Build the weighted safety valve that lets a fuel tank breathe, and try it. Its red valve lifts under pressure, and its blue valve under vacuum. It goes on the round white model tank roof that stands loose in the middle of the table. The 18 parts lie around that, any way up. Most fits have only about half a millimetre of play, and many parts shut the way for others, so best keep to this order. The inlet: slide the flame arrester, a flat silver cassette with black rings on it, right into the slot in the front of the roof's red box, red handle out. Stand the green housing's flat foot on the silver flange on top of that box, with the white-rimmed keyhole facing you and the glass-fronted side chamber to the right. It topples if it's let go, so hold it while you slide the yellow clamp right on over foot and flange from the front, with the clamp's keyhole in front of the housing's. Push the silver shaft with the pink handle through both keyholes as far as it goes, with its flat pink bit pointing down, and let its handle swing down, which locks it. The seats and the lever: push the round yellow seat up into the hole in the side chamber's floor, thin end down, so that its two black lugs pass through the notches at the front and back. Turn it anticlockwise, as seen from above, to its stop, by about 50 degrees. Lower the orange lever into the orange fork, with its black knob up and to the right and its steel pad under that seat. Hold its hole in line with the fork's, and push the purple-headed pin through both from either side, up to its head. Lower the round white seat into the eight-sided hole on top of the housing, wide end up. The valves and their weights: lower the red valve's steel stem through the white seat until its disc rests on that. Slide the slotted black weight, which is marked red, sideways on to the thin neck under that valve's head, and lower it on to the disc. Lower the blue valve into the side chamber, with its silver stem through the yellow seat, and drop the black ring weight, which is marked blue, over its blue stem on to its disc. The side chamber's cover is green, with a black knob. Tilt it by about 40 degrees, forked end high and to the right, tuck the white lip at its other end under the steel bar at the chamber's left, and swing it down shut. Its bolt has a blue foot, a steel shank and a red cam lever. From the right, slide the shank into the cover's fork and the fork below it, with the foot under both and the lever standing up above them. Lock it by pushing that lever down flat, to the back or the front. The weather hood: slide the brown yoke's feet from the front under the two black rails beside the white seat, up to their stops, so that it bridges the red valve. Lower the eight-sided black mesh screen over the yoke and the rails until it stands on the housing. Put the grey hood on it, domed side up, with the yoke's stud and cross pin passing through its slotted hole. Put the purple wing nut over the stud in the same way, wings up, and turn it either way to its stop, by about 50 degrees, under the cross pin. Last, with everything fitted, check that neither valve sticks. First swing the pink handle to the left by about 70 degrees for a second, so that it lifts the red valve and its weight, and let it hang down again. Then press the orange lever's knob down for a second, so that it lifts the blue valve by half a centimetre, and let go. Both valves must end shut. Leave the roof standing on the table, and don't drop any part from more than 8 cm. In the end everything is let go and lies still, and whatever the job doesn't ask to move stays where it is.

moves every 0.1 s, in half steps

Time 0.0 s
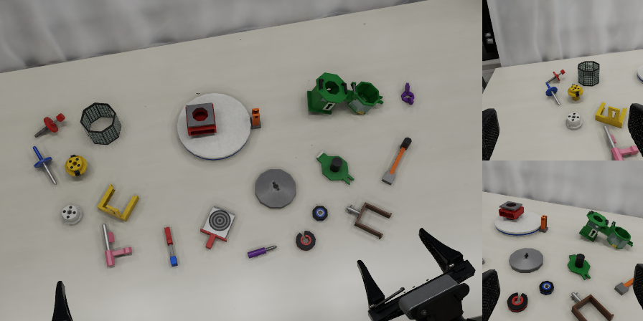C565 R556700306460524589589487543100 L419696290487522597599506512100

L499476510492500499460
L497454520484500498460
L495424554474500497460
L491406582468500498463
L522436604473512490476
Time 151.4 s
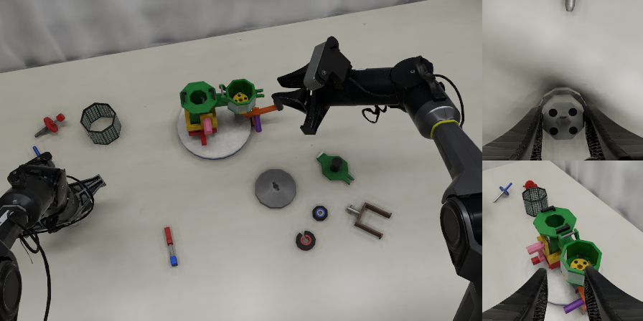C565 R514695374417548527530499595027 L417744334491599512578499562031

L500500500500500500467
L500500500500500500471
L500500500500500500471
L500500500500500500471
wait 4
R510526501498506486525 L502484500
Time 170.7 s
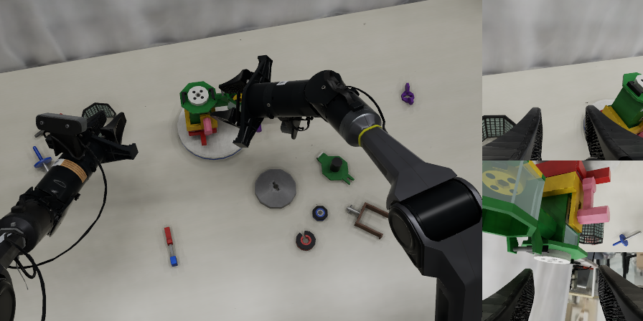C565 R491708373426560531475519405047 L440708371528536589594473481033

R561502452543470449500 L386542584457432458500
R569502449550466442500 L381542577458426452500
R588504461557466435500 L385542563459424448500
R600508475564466430500 L390542552461424444500
R611504501570468429500 L402542535463424443500
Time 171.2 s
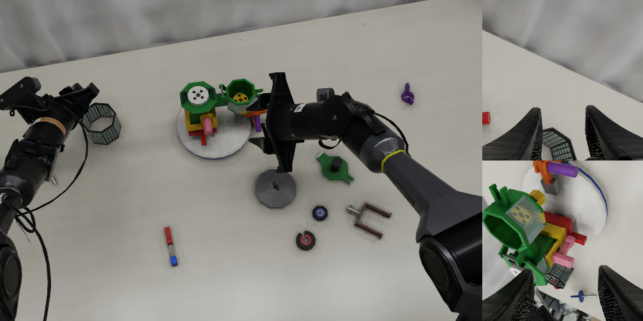C565 R507710364446575539512553416047 L417715385499556583577447537033

R616498520574468429500 L412542526464424441500
R611486533578468430500 L427542514466424439500
R607478543580468432500 L439540506466426437500
R595466543581466434500 L452538496468426437500
R583456541581464434500 L463536489466428437500
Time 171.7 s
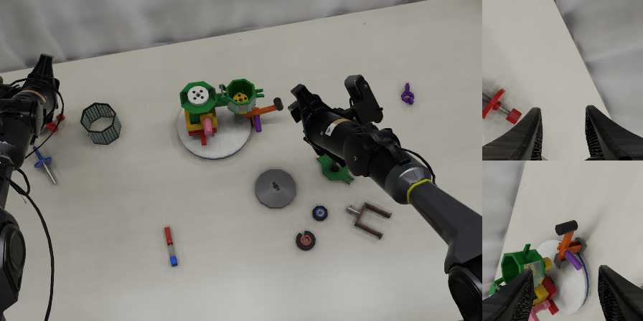C565 R528709370468567566557570457047 L404722388487576564522440577033

R562446535583460438500 L476534481466428437500
R545440526583458440500 L489532474466428435500
R521438509582452444500 L503528466464430435500
R503436494582448448500 L513524461462432436500
R480440469579440452500 L516530468466446449500
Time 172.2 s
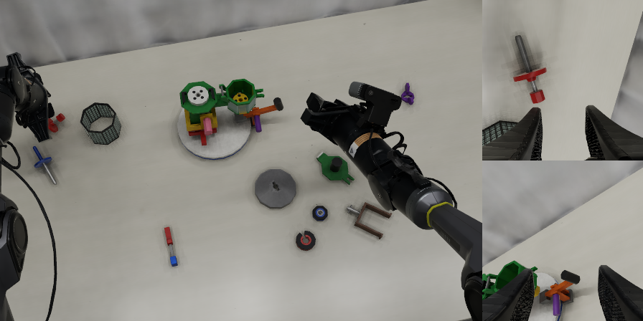C565 R535700372463539584586550514047 L403726383496591540460462583033

R464442449579436456500 L518538474473460460500
R448454420576432462500 L514542486483478476500
R439464399573428465500 L509542493490490487500
R442492407557438469500 L504528499495496493500
R452516425542450473500 L502514498
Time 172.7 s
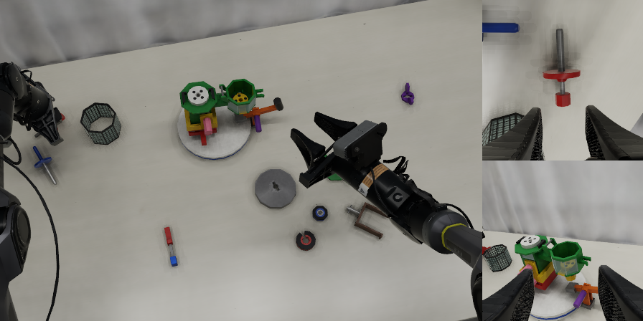C565 R525695356432515572573511567047 L405732380503595532445475580033

R469528458525470479500 L500508500
R483536479512484483500 L500506500
R493524493505492491500 L500504500
R497512496503496496500 L500506500
R497504496 L500506500
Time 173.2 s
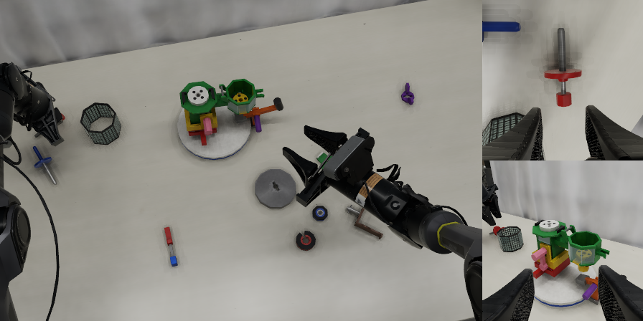C565 R522700353427516566567500574047 L405732380503595532445476580033

R499502496
R499502496
R497502496
hold
hold
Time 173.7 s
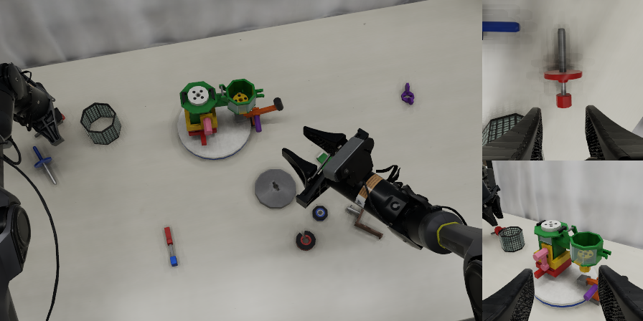C565 R521700352427516566567500574047 L405733381504595532444476579033

hold
hold
hold
L497514506500498502500
L496528514
L498538516
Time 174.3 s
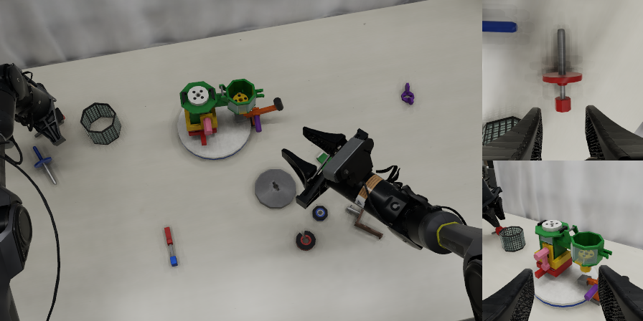C565 R521700352426516566567499575047 L405735381504595531443476579033

L500540516
L500538518
L499534520
L502528514
L505522511
